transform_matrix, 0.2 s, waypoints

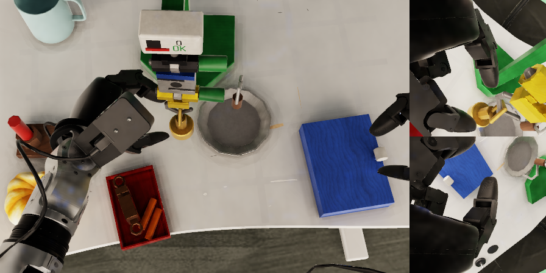R 224 -195 185, 7 71 -70, 99 -10 0, 38, tips 2 58 132, 0 107 127, -44 44 62. L 343 67 121, -4 -75 -66, -99 12 -7, 43, tips 15 -55 132, 14 -104 134, -33 -36 59. Camera 65 55 777, 34 -6 -94, -18 -98 0
right matrix: 0.074 0.995 0.070 0.224 0.696 -0.102 0.711 -0.195 0.714 -0.004 -0.700 0.185; gripper: 0.038; thumb: 0.002 0.058 0.132; index: 0.000 0.107 0.127; middle: -0.044 0.044 0.062
left matrix: -0.128 -0.991 -0.045 0.343 -0.651 0.118 -0.750 0.067 0.749 -0.067 -0.660 0.121; gripper: 0.043; thumb: 0.015 -0.055 0.132; index: 0.014 -0.104 0.134; middle: -0.033 -0.036 0.059

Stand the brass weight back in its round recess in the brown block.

right matrix: 0.074 0.995 0.070 0.224 0.697 -0.102 0.710 -0.195 0.714 -0.004 -0.700 0.185; gripper: 0.044; thumb: 0.002 0.059 0.132
left matrix: -0.120 -0.992 -0.038 0.344 -0.646 0.107 -0.756 0.069 0.754 -0.066 -0.653 0.121; gripper: 0.049
